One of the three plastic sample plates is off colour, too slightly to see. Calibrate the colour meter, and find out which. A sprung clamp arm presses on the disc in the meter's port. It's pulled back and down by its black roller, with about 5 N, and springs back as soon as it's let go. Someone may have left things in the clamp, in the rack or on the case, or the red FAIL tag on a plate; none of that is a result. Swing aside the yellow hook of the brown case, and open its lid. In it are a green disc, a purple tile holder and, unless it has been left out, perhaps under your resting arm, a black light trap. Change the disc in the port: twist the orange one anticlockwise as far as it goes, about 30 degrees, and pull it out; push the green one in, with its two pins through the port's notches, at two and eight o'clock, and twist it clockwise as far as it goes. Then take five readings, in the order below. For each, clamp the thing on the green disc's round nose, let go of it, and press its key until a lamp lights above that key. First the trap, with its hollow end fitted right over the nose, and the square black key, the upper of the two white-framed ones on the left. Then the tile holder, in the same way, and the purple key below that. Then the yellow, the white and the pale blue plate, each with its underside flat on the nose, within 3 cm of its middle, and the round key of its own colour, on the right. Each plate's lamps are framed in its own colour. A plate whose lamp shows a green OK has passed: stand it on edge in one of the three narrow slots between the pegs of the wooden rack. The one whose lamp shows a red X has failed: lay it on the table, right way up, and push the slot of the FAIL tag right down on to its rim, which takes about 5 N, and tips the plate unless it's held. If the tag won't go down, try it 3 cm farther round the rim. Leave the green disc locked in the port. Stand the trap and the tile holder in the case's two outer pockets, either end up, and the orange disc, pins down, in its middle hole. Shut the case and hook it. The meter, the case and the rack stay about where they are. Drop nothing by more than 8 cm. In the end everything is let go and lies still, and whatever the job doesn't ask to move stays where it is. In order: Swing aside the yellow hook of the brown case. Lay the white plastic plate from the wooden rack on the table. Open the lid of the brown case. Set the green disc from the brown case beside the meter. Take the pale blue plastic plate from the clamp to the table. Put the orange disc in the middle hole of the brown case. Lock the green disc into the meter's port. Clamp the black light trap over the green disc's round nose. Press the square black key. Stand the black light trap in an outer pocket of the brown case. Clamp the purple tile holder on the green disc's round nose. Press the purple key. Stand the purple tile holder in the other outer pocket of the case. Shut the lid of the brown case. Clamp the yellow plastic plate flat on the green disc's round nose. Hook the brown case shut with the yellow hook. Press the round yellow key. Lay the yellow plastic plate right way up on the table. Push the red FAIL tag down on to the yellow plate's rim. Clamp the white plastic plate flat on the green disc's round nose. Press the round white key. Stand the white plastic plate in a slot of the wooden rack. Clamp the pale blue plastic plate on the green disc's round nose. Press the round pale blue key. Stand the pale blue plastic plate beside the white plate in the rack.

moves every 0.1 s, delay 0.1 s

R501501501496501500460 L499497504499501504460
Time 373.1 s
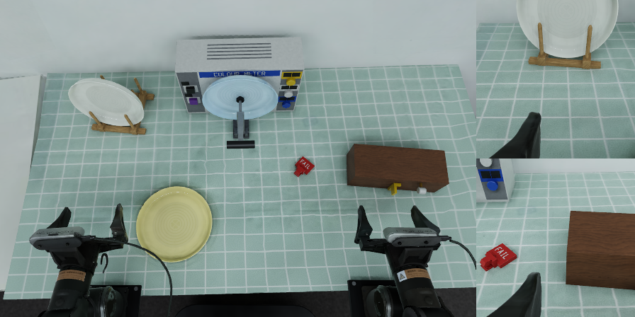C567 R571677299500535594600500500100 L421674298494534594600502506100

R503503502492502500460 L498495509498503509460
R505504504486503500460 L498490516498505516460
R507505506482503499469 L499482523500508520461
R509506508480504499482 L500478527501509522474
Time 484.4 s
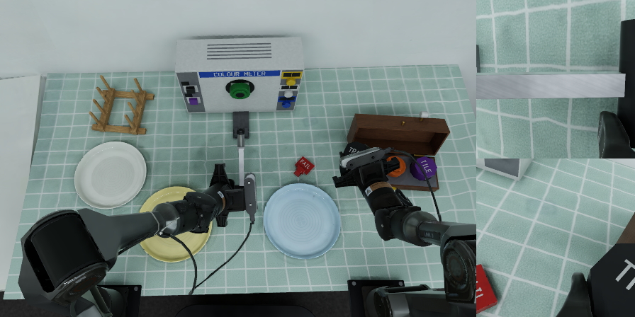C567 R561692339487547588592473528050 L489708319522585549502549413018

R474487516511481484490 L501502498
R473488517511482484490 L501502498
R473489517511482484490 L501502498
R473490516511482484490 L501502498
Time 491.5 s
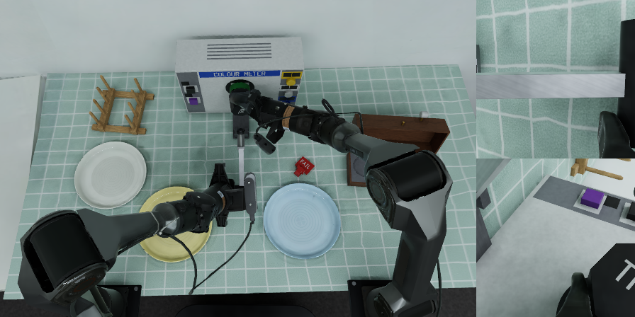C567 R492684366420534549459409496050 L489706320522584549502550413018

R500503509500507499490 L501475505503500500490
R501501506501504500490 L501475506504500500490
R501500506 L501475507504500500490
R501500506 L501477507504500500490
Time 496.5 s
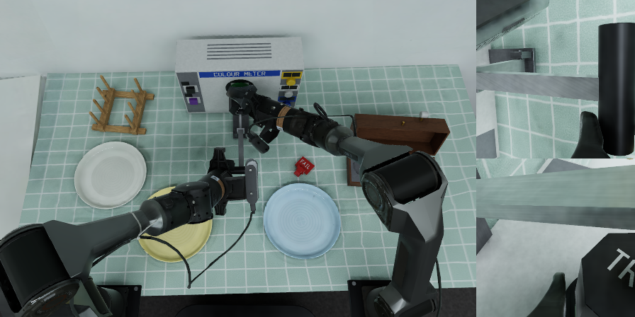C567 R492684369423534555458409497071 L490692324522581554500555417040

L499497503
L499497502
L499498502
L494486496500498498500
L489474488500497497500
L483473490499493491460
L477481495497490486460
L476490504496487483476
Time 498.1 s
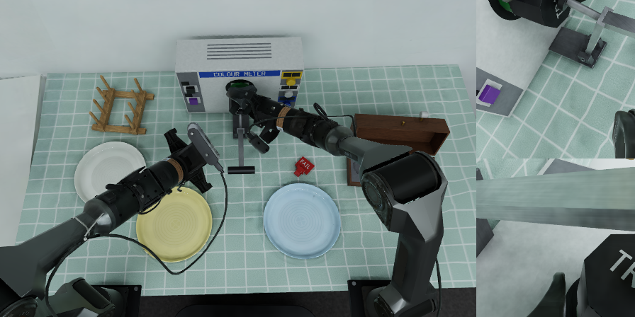C567 R492684369423534555458409498071 L476679336538565565558538428000

L485503536503485479500
L485504535504485480500
L484504535505484481500
L484505534506484482500
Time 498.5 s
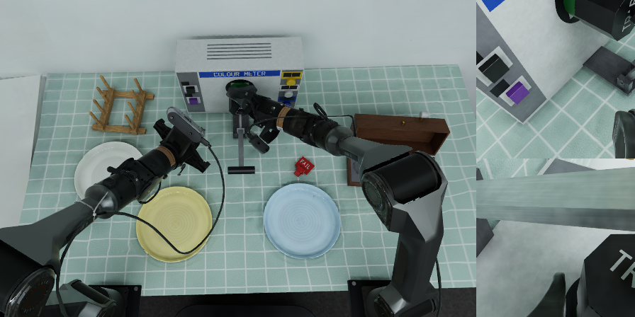C567 R492684369423534555458409498071 L472680347540554574577524441000

L484505534507484482500
L484505533508484483500
L485505532508483483500
L488503522506488488500
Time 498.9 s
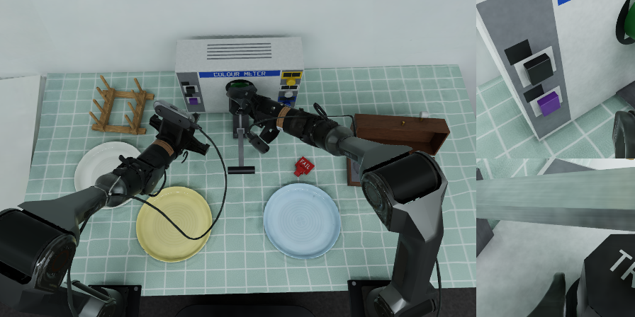C567 R492684369423534555458409498071 L469682357535542584589511457000

L488502520507488490500
L489500520507489490500
L489500520507489490500
L491498515506492493500
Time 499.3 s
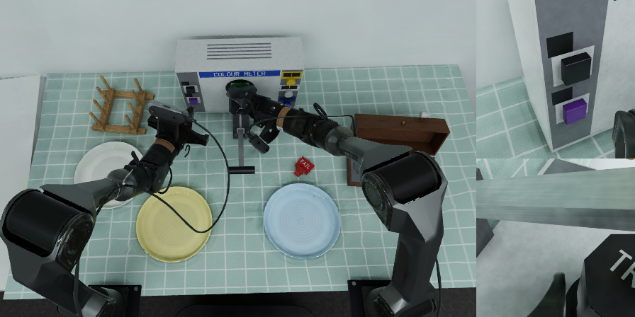C567 R492684369423534555458409498071 L466684363529534589595503469000

L494497513504495496500
L497497512503498498500
L497497512502499499500
L497498512
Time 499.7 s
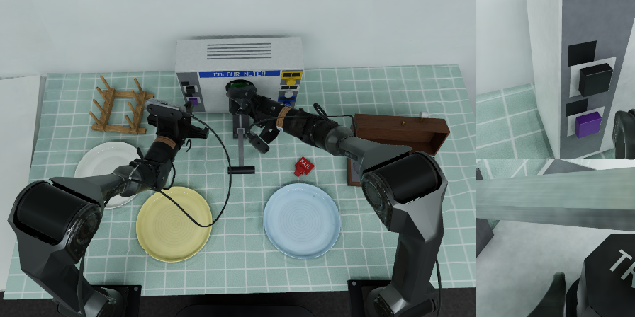C567 R492684369423534555458409498071 L466684366527531591596500472000

L496499512
L496501512
L496503508
L497503505
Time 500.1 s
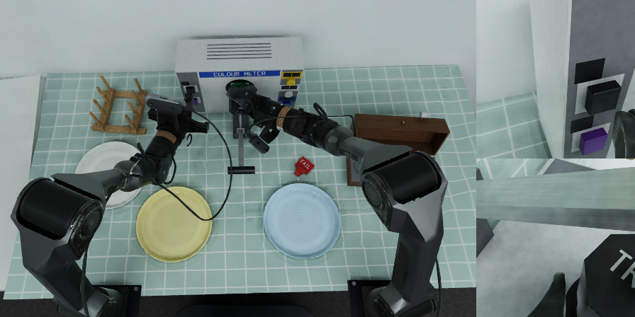C567 R492684369423534555458409498071 L465683369526530592596500472000

L497503503
L497502503
L497502503
L497502503
L497502503
L497502502
L497501502
L498501501
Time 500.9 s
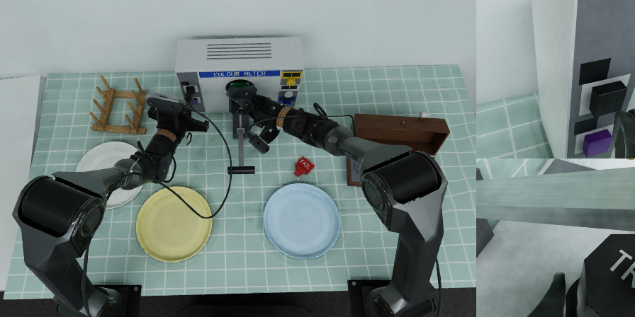C567 R492684369423534555458409498071 L465683370526530592596500472000

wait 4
L499499504
L499498507
L499498509501499499500
L499499509
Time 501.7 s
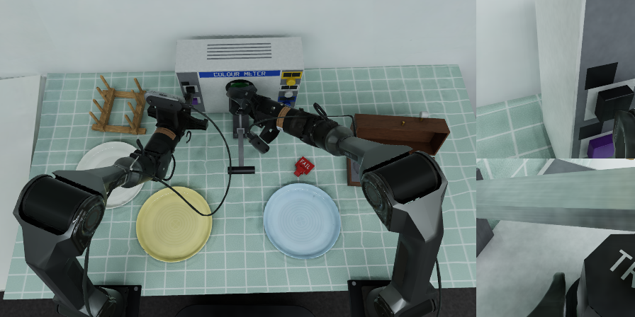C567 R492684369423534555458409498071 L465683372526530592596500473000

L500500506
L499499507
L499499508
L499499508
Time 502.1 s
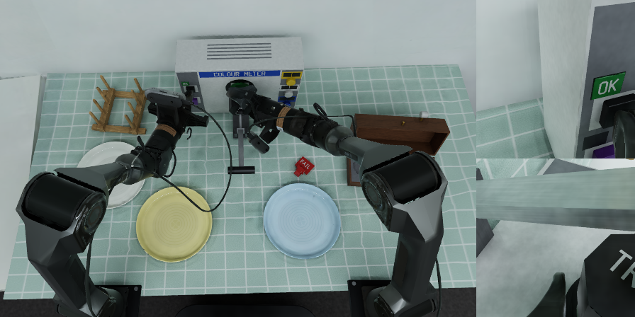C567 R492684369423534555458409498071 L465683373526530592596500473000

L499498506
L498498506
L497497506
L497496505
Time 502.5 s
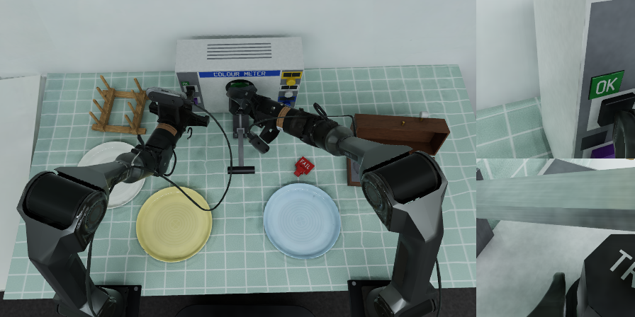C567 R492684369423534555458409498071 L465684373527531591596500472000

L497496505
L497496506
L497496506
L497496505
L497496505
L497496506
L498497491501500500500
L498497477
L501496469500504507540
L504494467499509513540
L507493469498512517528
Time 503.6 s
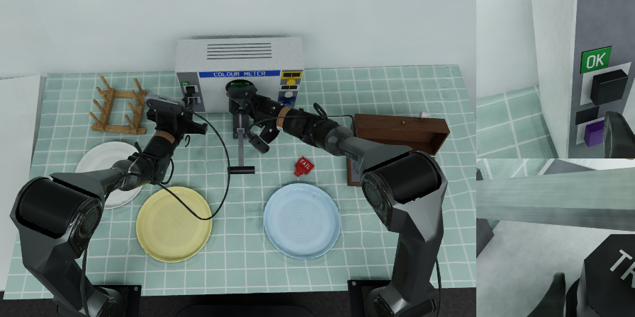C567 R492684369423534555458409498071 L465683366528533590595505469032

L507497469496514519507
L508500468495515520500
L508501468495515520500
L507501468495515520500
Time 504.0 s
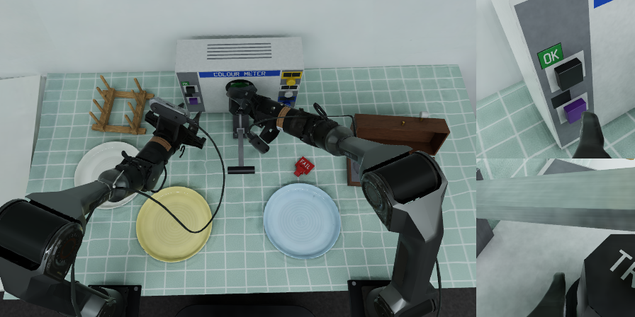C567 R492684369423534555458409498071 L467681358534543584586521454040

L507501468496515520500
L506502467496515520500
L506502466496515520500
L505503466496515520500
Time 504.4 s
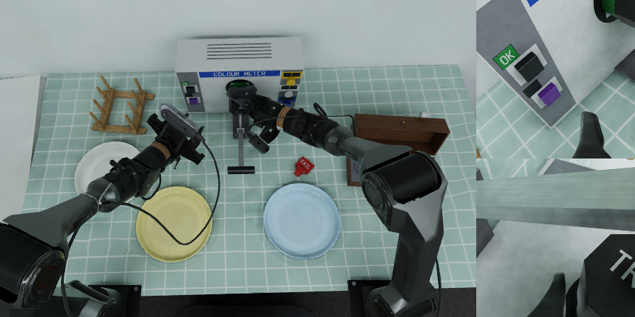C567 R492684369423534555458409498071 L469681349537554576571536440040

L504503466496515520500
L503503465497515521500
L502503465497515521500
L501503465497515521500
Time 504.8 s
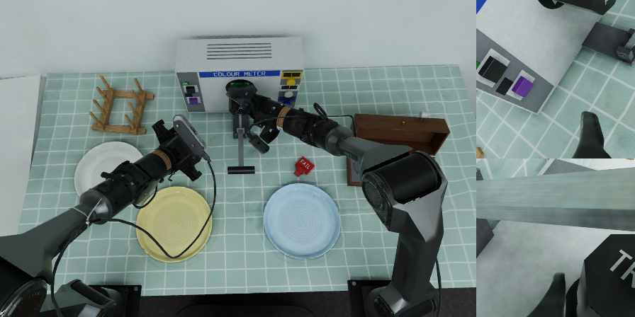C567 R492684369423534555458409498071 L470680339536564568551547428040

L500503465497514521500
L500502465497514521500
L500501467498514520500
L502500468498514520500
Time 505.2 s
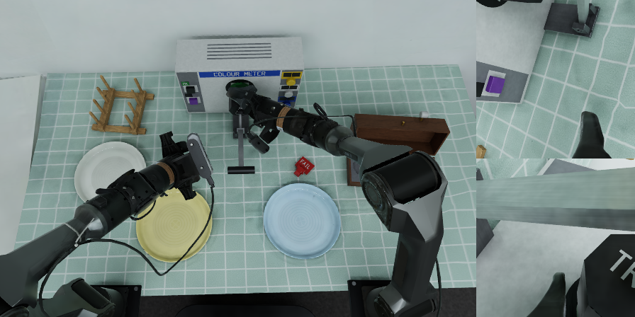C567 R492684369423534555458409498071 L471681328530575559527553420040

L505499468499514519500
L518498475500511515500
L530497483500508511500
L532497489500504507500
